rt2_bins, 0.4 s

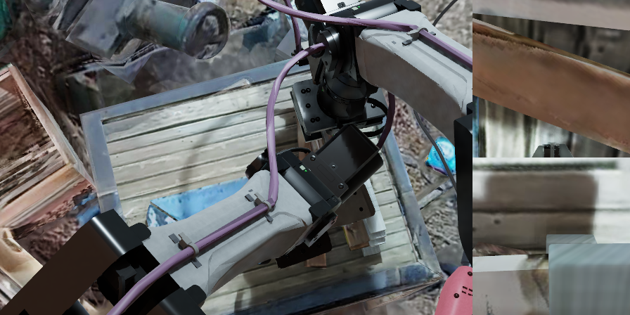R 356 -128 28, 1 3 -100, 16 -99 -2, 46. L 235 -60 11, 15 -6 -99, -96 -24 -13, 1. Camera 59 23 799, 32 -3 -95, -10 -100 0

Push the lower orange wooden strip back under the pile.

0 128 128 128 129 128 129 141 131 116 128 128 128 128 253
